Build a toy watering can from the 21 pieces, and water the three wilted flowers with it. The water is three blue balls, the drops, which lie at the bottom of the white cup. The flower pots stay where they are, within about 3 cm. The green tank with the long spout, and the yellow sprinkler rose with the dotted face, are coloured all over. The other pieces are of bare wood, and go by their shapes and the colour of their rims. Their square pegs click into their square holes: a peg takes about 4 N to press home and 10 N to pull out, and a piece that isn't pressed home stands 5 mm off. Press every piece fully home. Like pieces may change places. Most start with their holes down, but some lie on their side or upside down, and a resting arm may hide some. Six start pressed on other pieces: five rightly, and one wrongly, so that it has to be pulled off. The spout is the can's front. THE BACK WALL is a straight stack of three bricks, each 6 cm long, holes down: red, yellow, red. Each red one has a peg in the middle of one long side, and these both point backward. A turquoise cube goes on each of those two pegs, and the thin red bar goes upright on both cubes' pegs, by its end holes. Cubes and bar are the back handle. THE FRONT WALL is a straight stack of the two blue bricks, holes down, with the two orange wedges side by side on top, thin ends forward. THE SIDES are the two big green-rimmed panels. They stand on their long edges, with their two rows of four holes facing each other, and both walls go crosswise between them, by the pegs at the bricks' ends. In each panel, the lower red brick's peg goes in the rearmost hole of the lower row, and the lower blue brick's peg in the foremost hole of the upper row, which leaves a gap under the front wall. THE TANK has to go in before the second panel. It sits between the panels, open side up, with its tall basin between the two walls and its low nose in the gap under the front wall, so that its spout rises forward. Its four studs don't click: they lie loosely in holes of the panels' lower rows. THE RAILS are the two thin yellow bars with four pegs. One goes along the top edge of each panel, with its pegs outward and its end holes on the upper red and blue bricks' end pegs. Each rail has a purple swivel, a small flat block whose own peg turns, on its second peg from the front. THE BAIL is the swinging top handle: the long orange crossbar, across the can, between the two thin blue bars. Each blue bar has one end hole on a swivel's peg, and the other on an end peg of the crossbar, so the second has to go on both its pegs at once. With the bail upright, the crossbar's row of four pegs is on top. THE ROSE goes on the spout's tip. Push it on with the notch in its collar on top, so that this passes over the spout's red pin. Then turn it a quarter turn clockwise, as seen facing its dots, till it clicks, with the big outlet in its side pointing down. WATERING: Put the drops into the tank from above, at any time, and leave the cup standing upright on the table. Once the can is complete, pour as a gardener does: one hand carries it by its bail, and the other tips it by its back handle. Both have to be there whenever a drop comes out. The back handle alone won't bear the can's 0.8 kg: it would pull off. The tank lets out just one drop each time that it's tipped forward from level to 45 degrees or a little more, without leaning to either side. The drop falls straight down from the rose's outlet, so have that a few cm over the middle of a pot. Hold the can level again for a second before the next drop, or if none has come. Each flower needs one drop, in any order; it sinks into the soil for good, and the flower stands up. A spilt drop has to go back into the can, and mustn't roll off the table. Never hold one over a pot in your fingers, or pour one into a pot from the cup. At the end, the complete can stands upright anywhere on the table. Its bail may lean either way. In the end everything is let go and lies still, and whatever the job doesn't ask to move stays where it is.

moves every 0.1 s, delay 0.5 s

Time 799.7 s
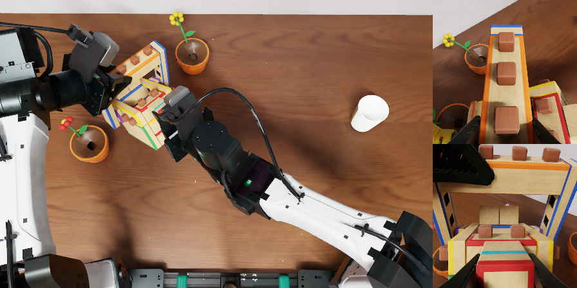C570 R471662327434525571574505567033 L456652337560557556570498428031

R508541499495501489500 L514487492501505492490
R508540499495501489500 L515487492501505492490
R508539499496501490500 L515487491500505492490
R508537499496501490500 L515488491500505492490
R508537499496501490500 L515488491500505492490
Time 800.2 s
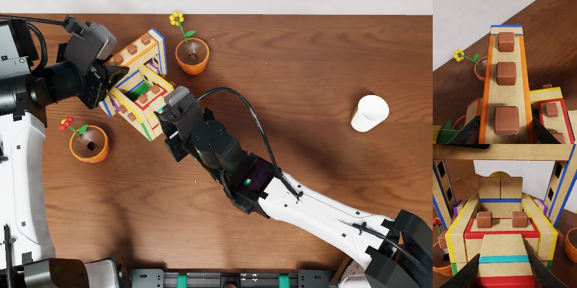C570 R472665327435528571574503567032 L456648339559554559568505427031

R508536499496501491500 L515488491500505492490
R508536499496501491500 L515488491500505492490
R508536499496501491500 L515488491500505492490
R508535499496501491500 L514488491500505492490
R508535499496501491500 L514488491500505492490
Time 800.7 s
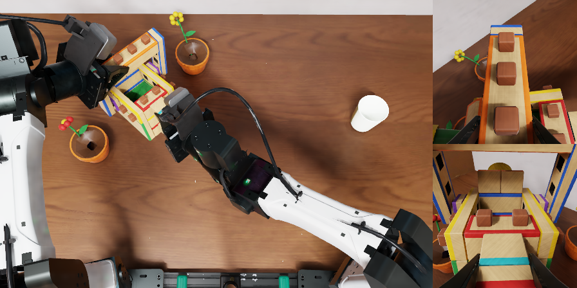C570 R472666327435529571574503567032 L456647339559554559568506427031

R508535500496502491500 L514488491500505492490
R508535500496502491500 L514488491500505492490
R508535499496501491500 L514489491500505492490
R508535499496501492500 L514489491500505492490
R507531500496501492500 L513489492500505492490
R505528501496502492500 L512489492500505492490
R504526502496502492500 L511489493500505492490
R503523503496501492500 L510489494500505492490
R502522503497501493500 L509489494500505492490
R501522503497501493500 L508491494499505492490
R500522504497501493500 L507494495499505492490
R500520504498501494500 L507496495498505492490
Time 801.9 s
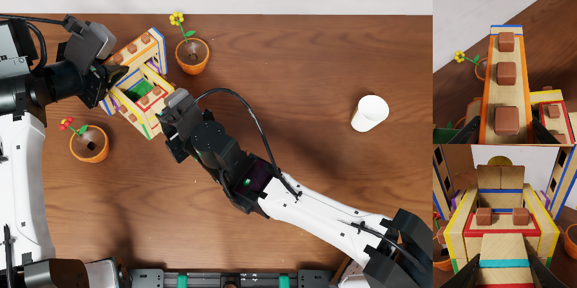C570 R472667327436531570574502567032 L456647339560554560568506427031

R499516504498501495500 L506498495497505492490
R499511505499502495500 L506498496497504493490
R500509505499502496500 L507499495497504493490
R501509504500502497500 L507501495496504493490
R502509503500502497500 L508502494496504493490
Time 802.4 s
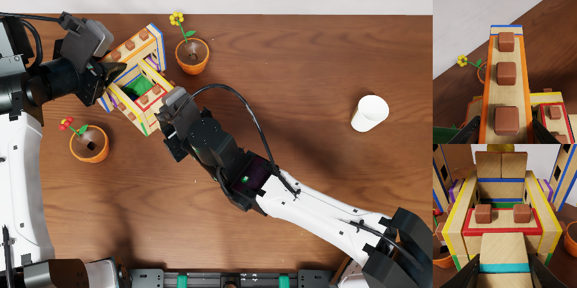C570 R471668328437534570574501567032 L455645339560552561567508426031

R502510503500502497500 L508502494496503492490
R502509503500502497500 L508503494496503493490
R502509503500502497500 L508503494496503493490
R502508503500502498500 L507503494496503493490
R502508503500502498500 L507503494496503493490
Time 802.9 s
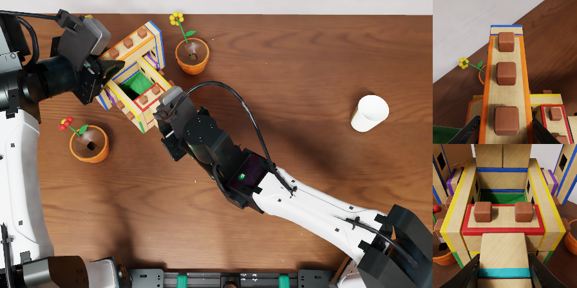C570 R471669328437535569574501567032 L455644340561552560567508426031

R502508503499502498500 L508503494496503493490
R502508503499502498500 L507503494496503493490
R502508503 L507503494496503493490
R502508503 L508503494496503493490
R502508503 L508503494496503493490
R502508503 L508503494496503493490
R502507503 L508503494496503493490
R502507503 L508503494496503493490
R502506503 L508503494496503493490
R502506503 L508503494496503493490
R502506503 L508503494496503493490
R502506502 L507503494496503493490
R502506502 L508503494496503493490
R502503503 L507503494496503493490
R502500503 L507503495496503493490
R501497503 L507503495496503493490
R501493503 L507503495496503493490
R502488503 L507503495496503493490
R502484503 L508504495496503493490
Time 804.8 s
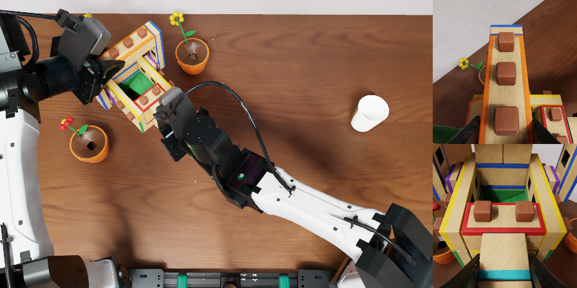C570 R471670328437536569574500567032 L455644340561551560567508426031

R502479503 L508504495496503493490
R503474503503502502500 L509504495495503493490
R502469504503502502500 L509505495495503493490
R502466504504502503500 L509505495495503493490
R502466504505502504500 L509506495495503493490
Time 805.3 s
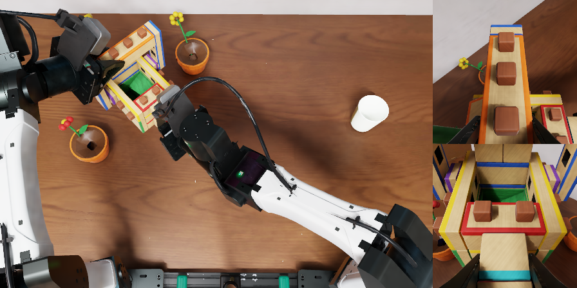C570 R471669328438539568574499567032 L455644340561551560567508426031

R502465504506501505500 L510506494495503493490
R502463504506501506500 L511507494495503493490
R502463504506501506500 L511508494495502493490
R502462504506501507500 L511509493494502493490
R502462503505501507500 L511510492493502494490
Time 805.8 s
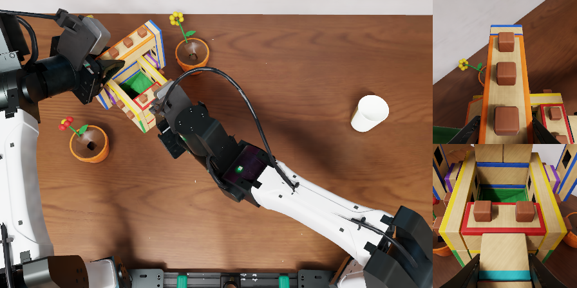C570 R471667328440544567574498567032 L455643340561551560566509426031

R501464502505501507500 L511512491492502494490
R501464502505501507500 L511512491492501494490
R501466502505501507500 L511512491492501494490
R502466502505501507500 L511512491492501494490
R502468501505501507500 L511512491492501494490
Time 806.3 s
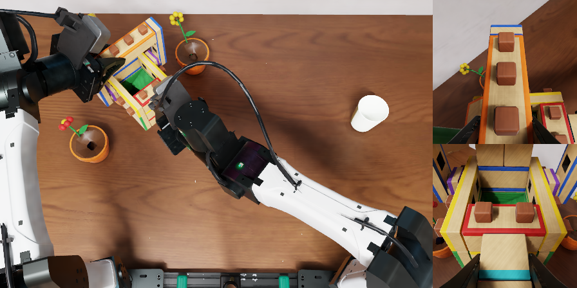C570 R471665329441544568574497567032 L455642340562549561566510425031

R502469501505501507500 L511512491492501494490
R502470501505501507500 L510512491492501493490
R502471501505501506500 L510512491492501493490
R502472501505501506500 L510512491492501493490
R502472501505501506500 L510512491492501493490
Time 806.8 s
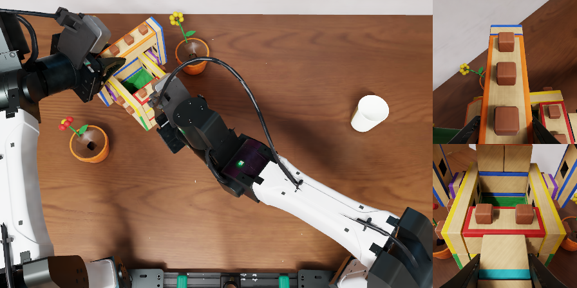C570 R471664330441544568574497567032 L456642340562549561565510425031

R502473500504501506500 L510512490492501493490
R502474500504501506500 L510512490492502493490
R502474500504501506500 L510512491492502493490
R502475500504501506500 L510512491492501493490
R503475500504501506500 L510512491492501493490
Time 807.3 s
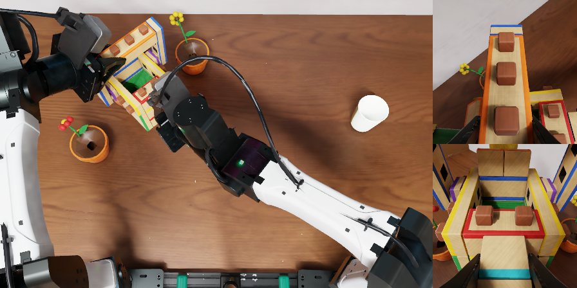C570 R471663330441544568574497567032 L456642340562549561565510425031

R503475500504501506500 L510512491492502493490
R502477500504501506500 L510512491492502493490
R502479500504501506500 L510512491492502493490
R503480500504501506500 L510513490493502494490
R504482500504501505500 L511514490493502493490
R505483498504501505500 L512515488492502493490
R507484497503501505500 L514517487492502493490
R508485496503501505500 L515518485492501494490
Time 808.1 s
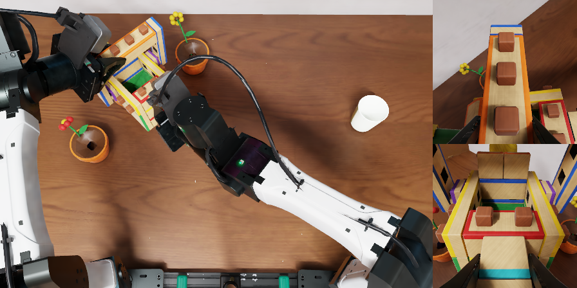C570 R471662330441543568575497567032 L456642340562549561566510425031

R509486495503501504500 L516518484492501494490
R508486495503501504500 L514516483492501494490
R507488496503500504500 L513516484492500494490
R507490496502501504500 L512515485492500494490
R507491496502500503500 L512515485492500494490
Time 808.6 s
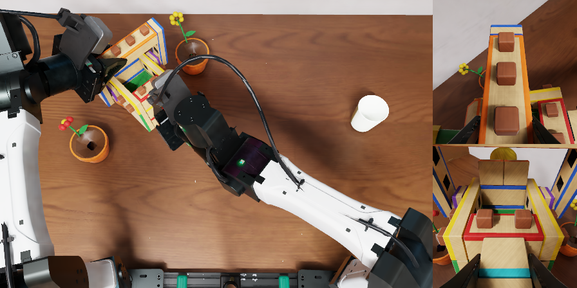C570 R471661330440542569575498566032 L457643340563549561565510425031

R507491496502500503500 L511513486492500494490
R506491496502500503500 L511512487492500494490
R506492497502501503500 L510512487493501494490
R505493497501500503500 L509512487493501495490
R505493497 L509512487493501495490
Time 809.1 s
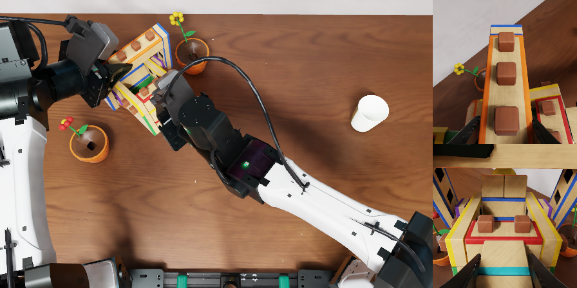C570 R472660330440540569575498566032 L458645339563549560565510424031

R505493497 L509511488493501495490
R505493497 L509511488493501495490
R505494497 L508511488493500495490
R504494497 L508511488493500495490
R502495497 L506511488493500495490
